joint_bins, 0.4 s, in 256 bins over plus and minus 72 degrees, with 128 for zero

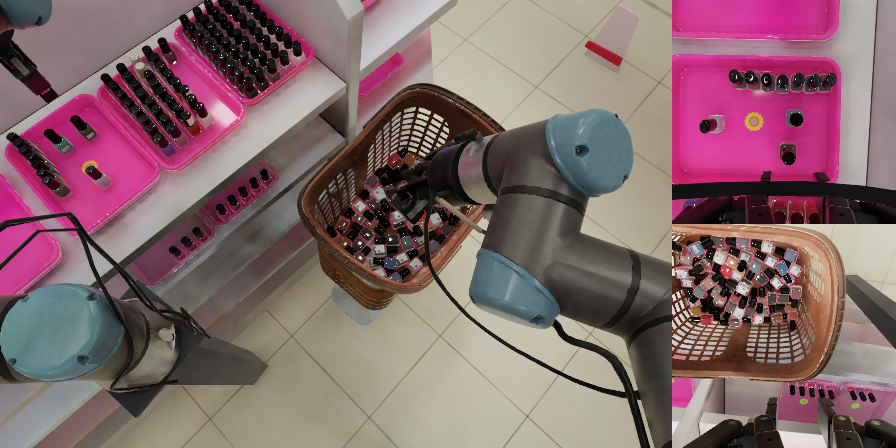R joints 106 -81 115 -132 -61 -72, 437 89 160, 0 51 -86, -100 0 0, 37. L joints 130 -96 120 -115 -90 48, 229 675 158, 0 0 -100, 14 99 0, 38. Camera 154 -4 750, 28 22 -94, 60 -80 -1

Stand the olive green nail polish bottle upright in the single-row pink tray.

done
